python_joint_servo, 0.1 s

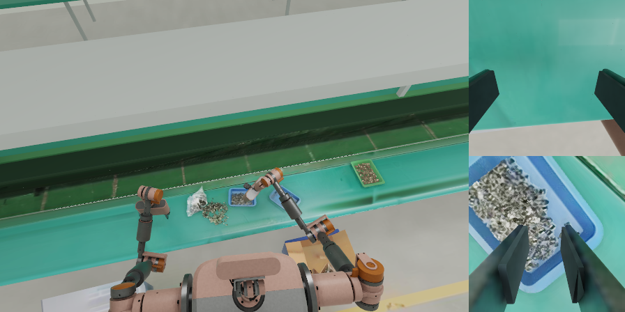R joints 143 -93 -120 -69 27 97 -13, 547 -78 60, 26 22 -94, 71 -70 3, 25. L joints -114 -85 104 -109 -13 132 -19, 446 409 87, -2 0 -100, -1 -100 0, 78. Camera -81 31 1386, 56 -3 -83, -9 -100 -2
right.servo_j([2.495, -1.624, -2.089, -1.202, 0.469, 1.687, -0.219])
right.gripper.move(0.025)
left.servo_j([-1.982, -1.487, 1.811, -1.909, -0.234, 2.304, -0.333])
left.gripper.move(0.078)

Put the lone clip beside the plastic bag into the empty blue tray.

right.servo_j([2.488, -1.677, -2.104, -1.177, 0.428, 1.619, -0.159])
right.gripper.move(0.024)
